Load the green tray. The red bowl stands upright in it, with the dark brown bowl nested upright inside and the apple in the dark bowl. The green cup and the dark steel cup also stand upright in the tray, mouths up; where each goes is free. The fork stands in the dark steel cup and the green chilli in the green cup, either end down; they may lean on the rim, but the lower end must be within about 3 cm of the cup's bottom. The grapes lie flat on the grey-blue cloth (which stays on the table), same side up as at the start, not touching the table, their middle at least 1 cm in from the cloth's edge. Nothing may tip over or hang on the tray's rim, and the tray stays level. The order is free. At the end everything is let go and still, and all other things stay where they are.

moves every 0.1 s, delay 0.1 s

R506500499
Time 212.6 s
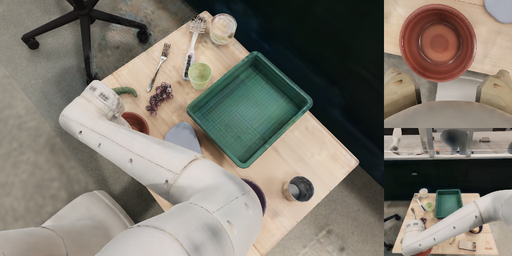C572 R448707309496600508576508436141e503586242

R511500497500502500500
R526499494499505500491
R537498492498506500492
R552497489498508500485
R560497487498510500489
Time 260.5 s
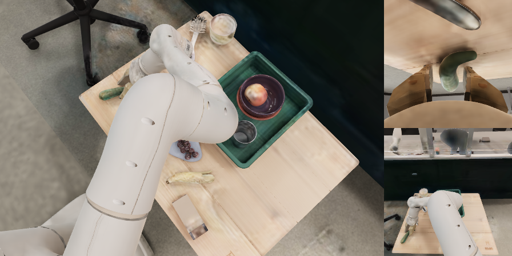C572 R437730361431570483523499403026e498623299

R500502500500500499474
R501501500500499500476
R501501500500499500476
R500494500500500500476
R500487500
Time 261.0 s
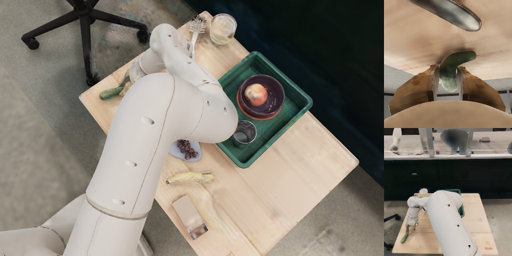C572 R438730360431570482524499403025e498621299

R500472501
R500462500
R500467501
R500478500
R500489499
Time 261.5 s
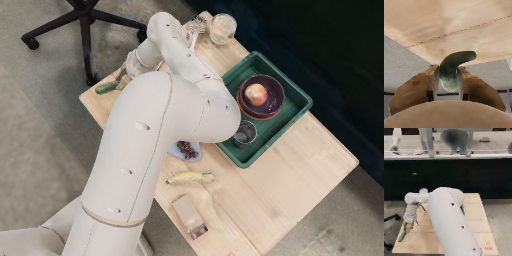C572 R438717361431571482524499403025e498615296

R500495500
R500498500
R500498500
R500498500
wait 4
R504496499501500498490
R509493497503500496490
R522486494505499491490
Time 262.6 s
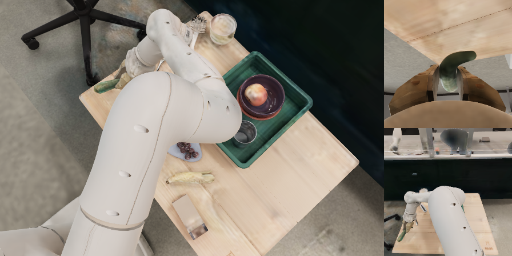C572 R439714360433572484524500403025e497609293

R532480491507499487490
R544471489509499482490
R552466486510498478490
R557463486512498476490
R559465484512497476490
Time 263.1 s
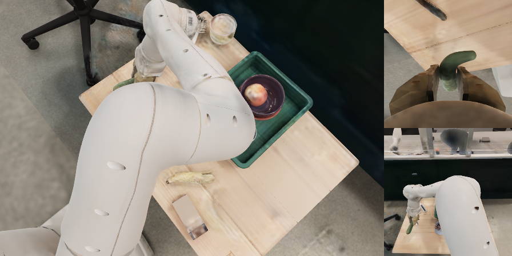C572 R462699355461592496528508404025e496588277

R563469483512497474490
R564473483512497473490
R565479481511497473490
R566484481511497472490
R567490480511497471490
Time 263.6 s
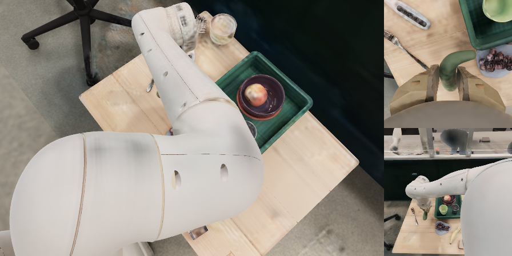C572 R496687347509598517539512409024e490569257

R566494480510497471490e495487472
R559499481508497474490e500495481
R549502484507497478490
R533516488504498485490
R521528491502499491490
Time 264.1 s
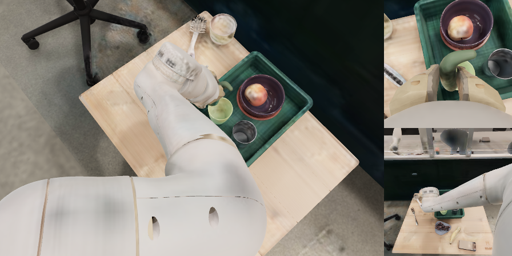C572 R524686339548581533547508412024e489565249

R509541495500499497490
R502547496
R500543497
R499537497
R500525498
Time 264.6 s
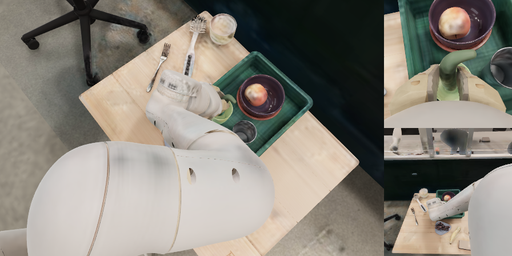C572 R526706339550580533547507412024e494573257

R500517498
R500508499500500499523
R500504499500500499523
R499502499499499500518
R500502499
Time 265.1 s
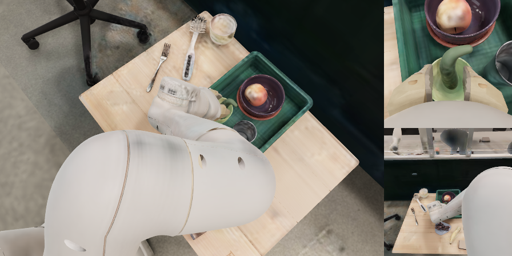C572 R526709338551580533547506412045e496576260

hold
hold
hold
R497496499
R495492497
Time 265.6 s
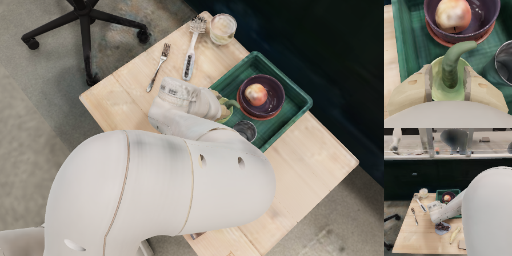C572 R526710338550580533548506412045e496575259

R489479494
R484471492
R480475501500496500500
R476484508500493501500
R469498521499489502500
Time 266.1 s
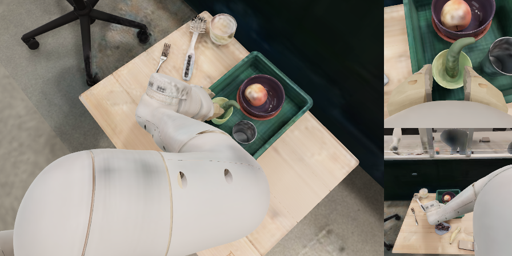C572 R517700337548581535552506415045e492571257

R466508530498486502500
R459516539498483503500
R456518543499481503500
R454519544500480502494
R455519543500480502494
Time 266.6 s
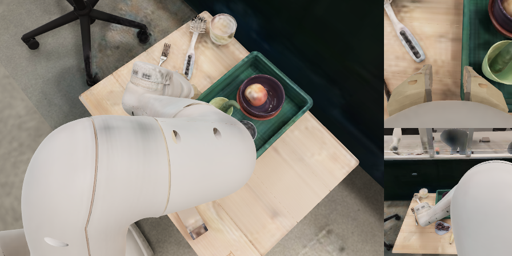C572 R497707356532583545575507435043e491575268

R456519542500481501494e502521531
R459518540501482500500e501522530
R464515533502485501500
R471512527502488501500
R483508517501492500500
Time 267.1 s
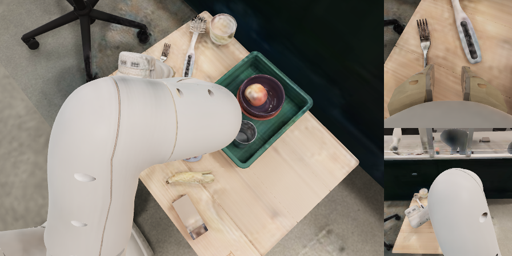C572 R477715375516582554591509460038e490583281

R489505511501495500500
R496501506
R498500502
hold
hold
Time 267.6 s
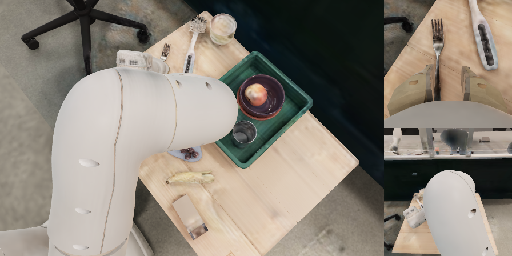C572 R475717377514582556593509464038e489585286

R497502502498500499500
R494505504497500498500
R489513509495499497500
R486520511492499497500
R488523512494499498500
R495522511497500498500
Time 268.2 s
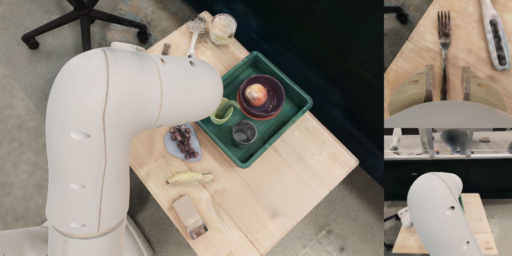C572 R469724382516586548593502465038e485588294

R500518504
R499511502
R501508500
R501507500
R501506500
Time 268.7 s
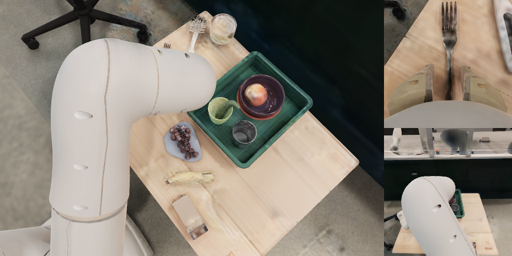C572 R469730383517587547593500464038e483593300

R502505501
R502503501
R501503499
R501503498
R501502498
